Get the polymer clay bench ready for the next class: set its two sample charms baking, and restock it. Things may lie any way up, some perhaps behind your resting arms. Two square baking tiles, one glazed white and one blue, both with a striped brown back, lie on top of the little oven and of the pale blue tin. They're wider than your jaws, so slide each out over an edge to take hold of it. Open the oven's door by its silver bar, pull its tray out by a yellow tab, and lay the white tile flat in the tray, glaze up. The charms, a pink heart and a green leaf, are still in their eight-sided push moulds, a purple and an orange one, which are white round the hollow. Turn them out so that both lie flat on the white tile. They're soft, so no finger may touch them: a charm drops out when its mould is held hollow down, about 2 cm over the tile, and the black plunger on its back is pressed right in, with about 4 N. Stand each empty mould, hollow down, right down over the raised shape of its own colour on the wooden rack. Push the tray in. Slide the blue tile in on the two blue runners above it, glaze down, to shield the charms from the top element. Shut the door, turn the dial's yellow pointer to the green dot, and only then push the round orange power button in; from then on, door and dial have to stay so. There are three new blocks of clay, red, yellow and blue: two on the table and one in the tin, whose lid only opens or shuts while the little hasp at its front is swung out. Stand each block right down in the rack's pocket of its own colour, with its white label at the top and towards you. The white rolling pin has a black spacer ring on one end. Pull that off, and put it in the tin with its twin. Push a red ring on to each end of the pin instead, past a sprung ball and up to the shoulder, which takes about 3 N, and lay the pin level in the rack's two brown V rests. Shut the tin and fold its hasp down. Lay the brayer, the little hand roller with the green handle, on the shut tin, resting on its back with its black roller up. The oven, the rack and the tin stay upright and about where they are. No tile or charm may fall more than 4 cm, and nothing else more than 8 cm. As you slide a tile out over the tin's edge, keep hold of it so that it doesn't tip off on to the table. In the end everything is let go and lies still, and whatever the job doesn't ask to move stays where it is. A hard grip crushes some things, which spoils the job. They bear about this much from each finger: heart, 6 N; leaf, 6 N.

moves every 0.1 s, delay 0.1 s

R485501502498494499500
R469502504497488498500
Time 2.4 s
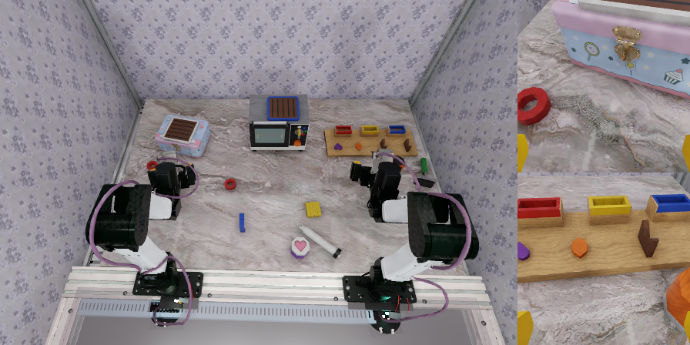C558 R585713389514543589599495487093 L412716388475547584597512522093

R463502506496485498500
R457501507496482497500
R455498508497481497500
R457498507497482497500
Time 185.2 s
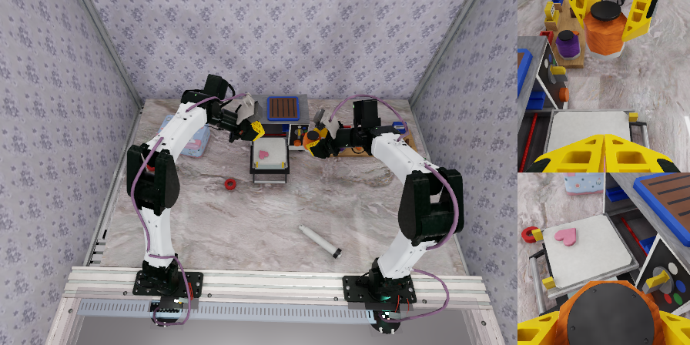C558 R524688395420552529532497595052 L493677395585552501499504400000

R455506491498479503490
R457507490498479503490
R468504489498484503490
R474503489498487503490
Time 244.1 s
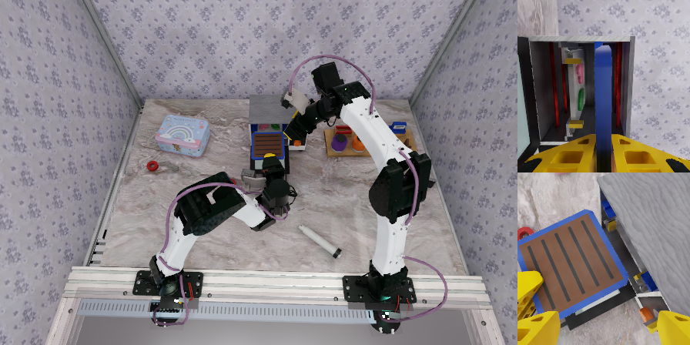C558 R512678401443578526543502590060 L495699386484502599502400502007

L501497500
L501497500
L501497500
L501497500
L501497500
L500497500
L500497500
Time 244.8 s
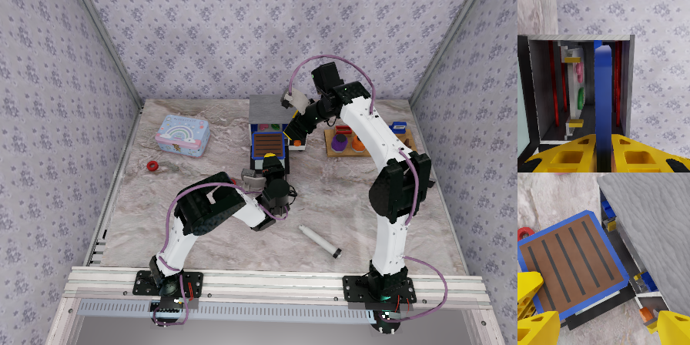C558 R512678401443578526543502590060 L496699386485501599502400502007

L500497500
L500498500
L503498501499501500494
L506498503499503501494
L507498506499503501494
L506498509498503501494
L504499511
L502501513
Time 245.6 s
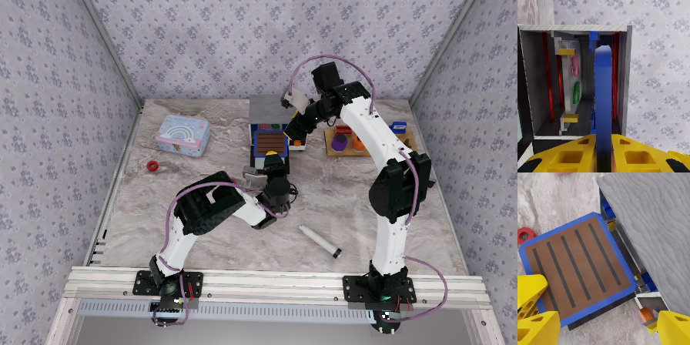C558 R512678401443578526543502590060 L498698389488501599501400501007

L501502513
L501503513
L502505514
L502507515498501502494
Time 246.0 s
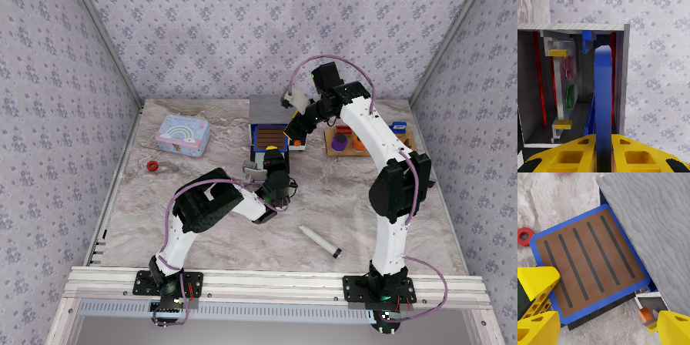C558 R512678401443578526543502590060 L497696393488501599501400501007

L502509517497501502494
L502513519497501503494
L503517520496501504494
L503517522496501503494
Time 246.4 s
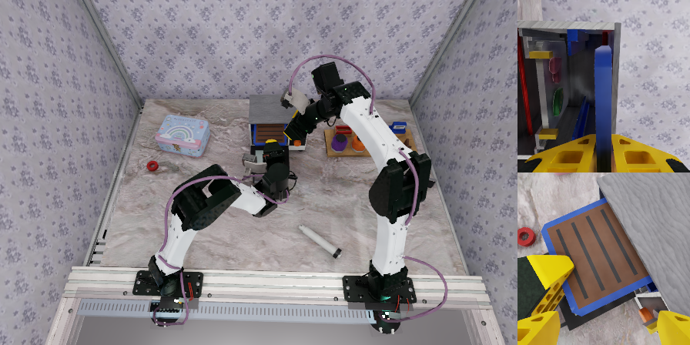C558 R512678401443578526543502590060 L497694399488500599500400500007

L503517522497501503494
L503518523497501503494
L502518527497502503494
L501518530497502503494
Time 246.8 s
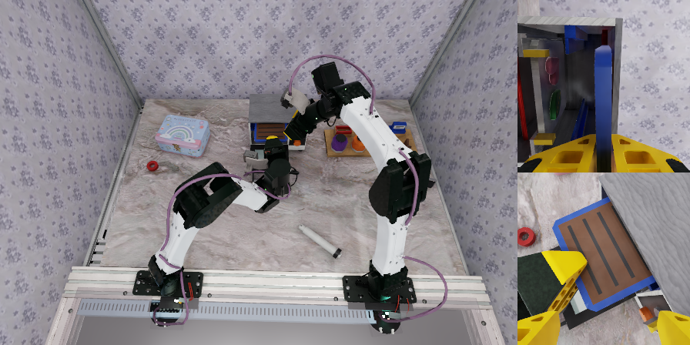C558 R512678401443578526543502590060 L498693401486500599499400500007

L500519530496503504494
L499519526496503504494
L498520526496502504494
L497520526496502504494
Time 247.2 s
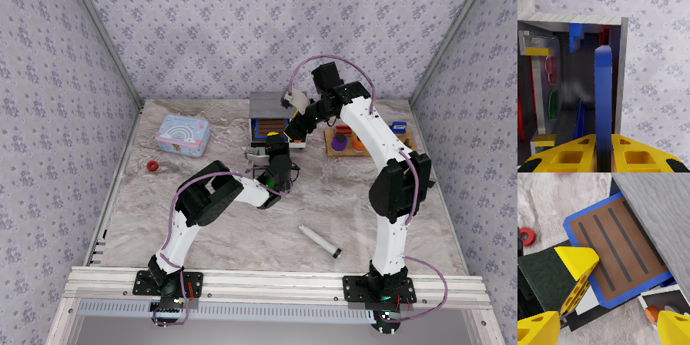C558 R512678401443578526543502590060 L499692403486499599499400499007

L495520527496501504494
L494520527496501504494
L494520526496501504494
L494521523495501504494
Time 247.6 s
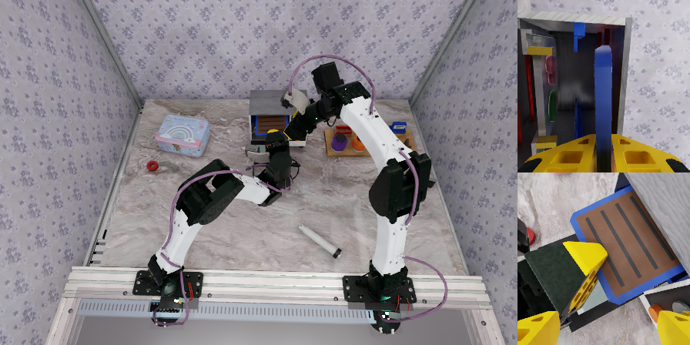C558 R512678401443578526543502590060 L499692406486498599497400498007

L494522521495501504494
L494523519495500505494
L494523518495500505494
L494523518495500505494
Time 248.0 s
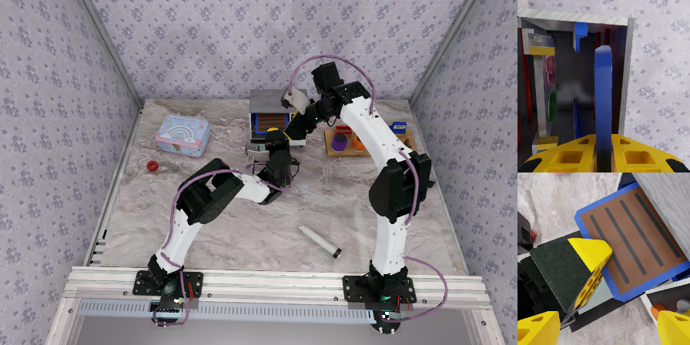C558 R512678401443578526543502590060 L499691407485498599497400497007

L494523518495500505494
L494523518495500505494
L494523518495500505494
L494523518495501505494
L494523517495501505494
L494523517495501505494
L494523517495500505494
L494523517495500505494
L500500500500500500494
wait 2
L498501503
L498500505
